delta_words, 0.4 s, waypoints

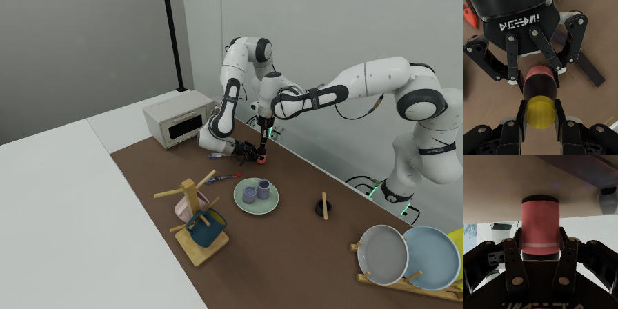R 157 738 827, 91 41 8, -9 1 100, 50. L 159 659 829, -1 100 -1, 14 1 99, 31. Camera 787, 0 66 75, 100 0 0

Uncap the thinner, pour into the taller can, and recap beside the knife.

R right 0 tipaway 0 close 40 L down 1 tipnear 1 cw 22 close 31
